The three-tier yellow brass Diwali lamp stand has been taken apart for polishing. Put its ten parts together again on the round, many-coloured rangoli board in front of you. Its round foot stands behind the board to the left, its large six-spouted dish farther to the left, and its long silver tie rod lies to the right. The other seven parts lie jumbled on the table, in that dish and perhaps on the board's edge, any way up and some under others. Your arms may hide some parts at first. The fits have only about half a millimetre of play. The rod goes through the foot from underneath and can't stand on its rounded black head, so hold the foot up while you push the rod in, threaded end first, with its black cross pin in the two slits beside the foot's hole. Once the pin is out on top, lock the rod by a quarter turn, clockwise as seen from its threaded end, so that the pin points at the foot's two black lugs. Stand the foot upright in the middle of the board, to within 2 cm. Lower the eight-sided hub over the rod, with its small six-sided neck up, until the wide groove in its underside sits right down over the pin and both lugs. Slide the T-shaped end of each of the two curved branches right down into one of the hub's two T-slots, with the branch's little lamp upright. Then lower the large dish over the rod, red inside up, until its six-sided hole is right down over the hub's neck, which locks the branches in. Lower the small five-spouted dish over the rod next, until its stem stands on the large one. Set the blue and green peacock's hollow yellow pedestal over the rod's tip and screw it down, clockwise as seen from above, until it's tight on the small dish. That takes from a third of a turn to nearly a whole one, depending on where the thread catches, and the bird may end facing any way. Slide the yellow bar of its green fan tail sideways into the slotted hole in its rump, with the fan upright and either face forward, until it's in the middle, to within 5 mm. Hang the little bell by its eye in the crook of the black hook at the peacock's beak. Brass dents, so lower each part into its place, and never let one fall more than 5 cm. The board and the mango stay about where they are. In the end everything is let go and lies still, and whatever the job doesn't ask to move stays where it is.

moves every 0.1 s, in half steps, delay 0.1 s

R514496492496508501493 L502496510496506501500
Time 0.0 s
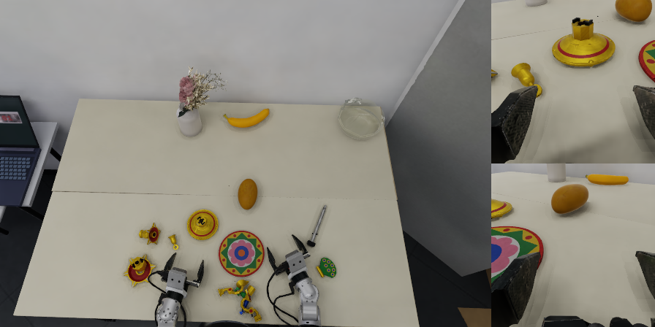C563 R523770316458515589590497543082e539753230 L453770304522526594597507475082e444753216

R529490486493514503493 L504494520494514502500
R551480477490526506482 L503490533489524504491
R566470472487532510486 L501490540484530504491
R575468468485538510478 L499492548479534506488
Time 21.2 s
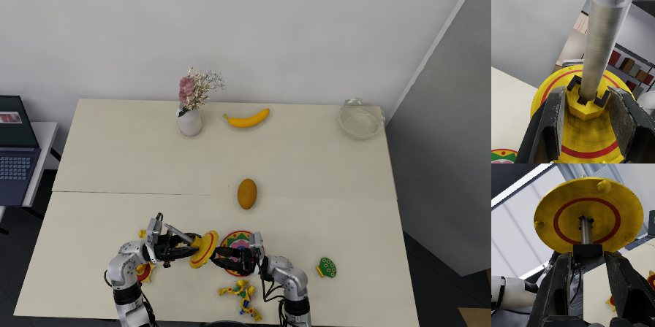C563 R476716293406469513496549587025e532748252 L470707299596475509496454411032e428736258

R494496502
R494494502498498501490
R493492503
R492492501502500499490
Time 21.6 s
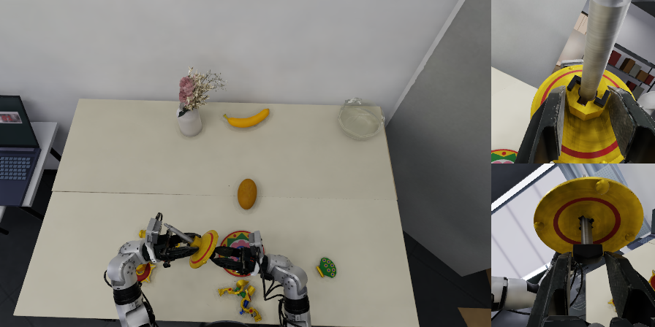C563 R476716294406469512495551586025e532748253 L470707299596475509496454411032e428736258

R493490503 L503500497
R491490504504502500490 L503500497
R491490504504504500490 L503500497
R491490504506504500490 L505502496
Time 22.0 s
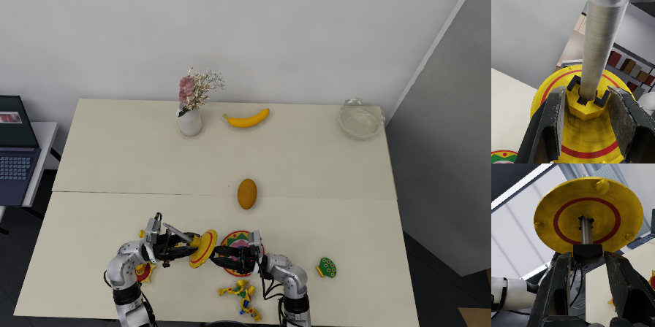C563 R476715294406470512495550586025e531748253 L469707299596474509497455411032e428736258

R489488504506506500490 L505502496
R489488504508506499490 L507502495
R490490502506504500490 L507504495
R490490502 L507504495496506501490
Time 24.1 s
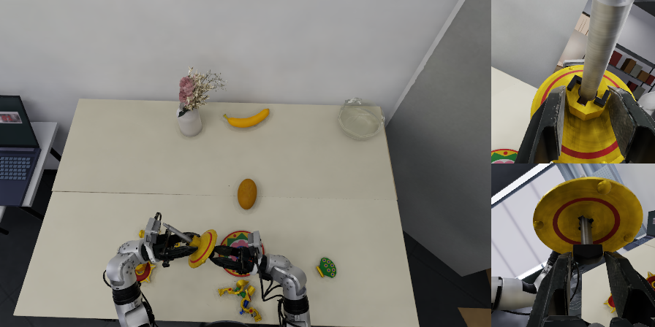C563 R476716294406470514497548588025e531748253 L469707299596475509497454411032e428735258

R497498503506506498490 L504500494
R497496503506506498490 L504500494
R497496503506506498490 L504500494
R496496501506504498490 L505500496
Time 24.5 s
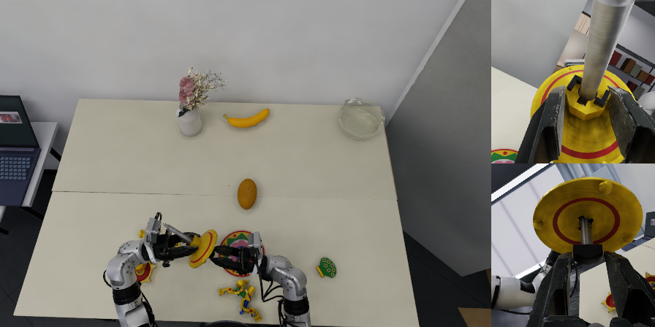C563 R476716294406470514499547588025e531748252 L469707299596475509497454411032e428735258

R494494502506504498490 L505500496
R493494503 L505500496
R493494503 L505500496
R491492504500500500490 L504500494
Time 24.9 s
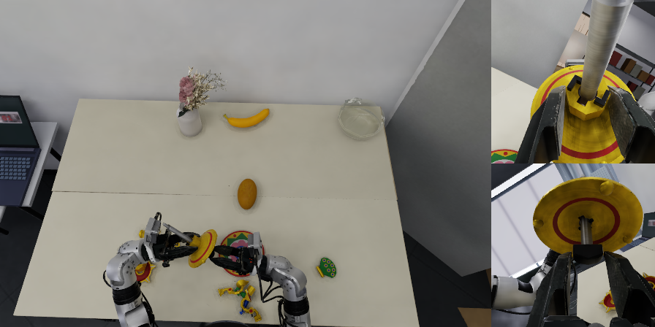C563 R476715294405471515500546589025e531748252 L469707299596475509497454411032e428735258

R491490504 L504500494
R491490504497498503490 L506500493
R491490504497496503490 L508502493
R489490504497496503490 L508502493
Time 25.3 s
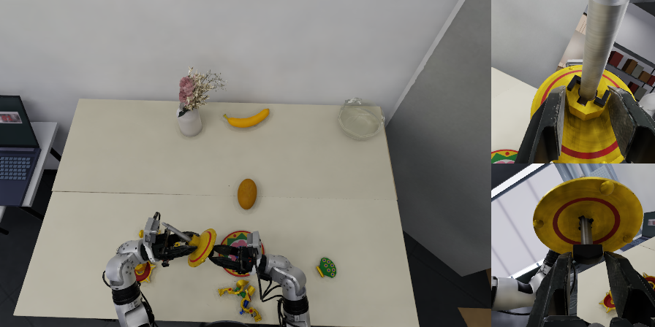C563 R475715294405471515500546589025e531748253 L469707299596475510498455411032e428735258

R489488504 L510502492499506498490
R488488503497498503490 L510504492497506499490
R490488502 L511504489497508499490
R490490502 L511504489498508501490
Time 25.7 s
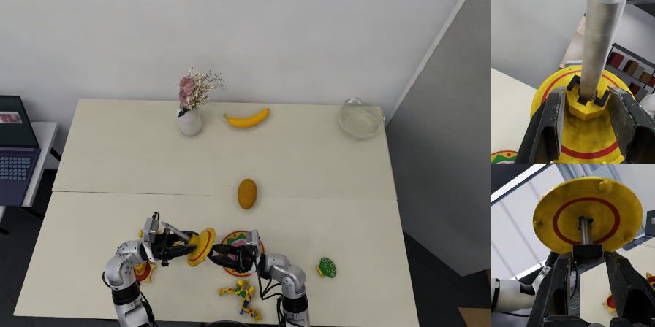C563 R475715295405471514498548588026e531748254 L468706300596474511498455411032e428735258

R492490501 L511506489498508501490
R492490501 L511506489498508501490
R492490501 L511506489498508501490
R492490501 L511506489498508501490
R492490501 L511506489496508501490
R492490501 L511506489496508501490
R492490501 L512506491496508501490
R492490501 L511506489498508501490
R492490501 L511506489498508501490
R492490501 L511506489498508501490
R492490501 L512506491496508500490
R496494501 L512506491496508500490
R500498500 L511506489496508501490
R502500499499498503490 L511506489496508501490
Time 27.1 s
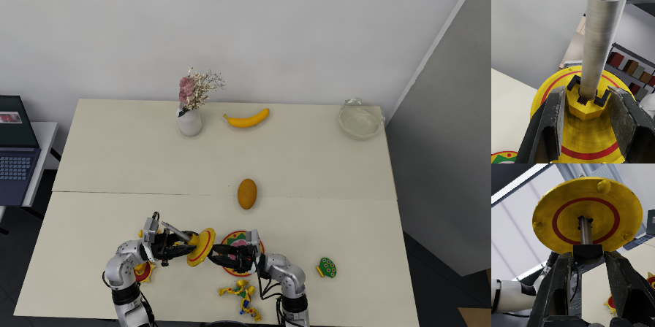C563 R474715295405471514498549587025e531748254 L468706300596474511498456410032e428735258

R504502499 L511504489497508499490
R501500502498498501490 L510502492497506499490
R499498503496498501490 L508502493497506499490
R497498503 L506502493
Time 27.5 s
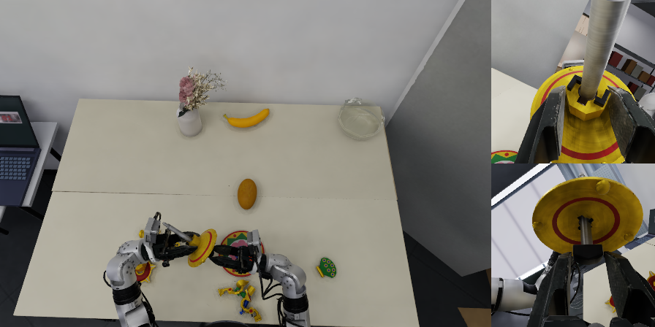C563 R475715294405470513496550587025e531748253 L469707299596475510497455411032e428735258

R497496503496498501490 L505502491
R494496502 L505502491
R494496502496496501490 L505502491
R494494502 L505500491
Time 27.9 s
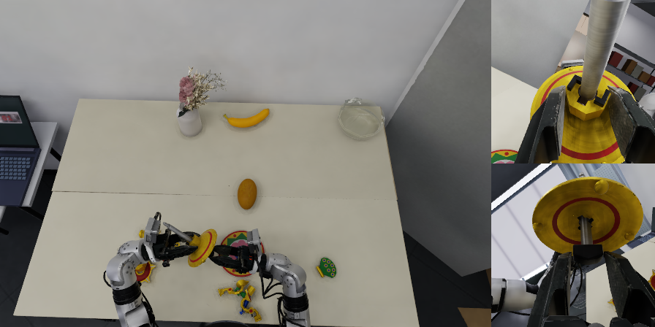C563 R475716294405470512494552585025e531747254 L469707299596475510498454411032e428735258

R495494504497496503490 L505500491
R493492505 L505500491
R491492506501500502490 L505502491
R491490504502504499490 L507502491499506498490
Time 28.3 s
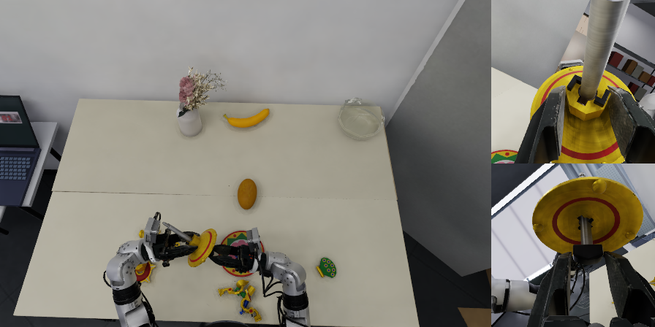C563 R475715294405469510492553584025e531747254 L469707300596475511498455411032e428735258

R491490504504504499490 L507502491498506501490
R489490504504506499490 L507502491498506501490
R490490506504504500490 L509502490497508499490
R490488506506506500490 L509502490497508499490
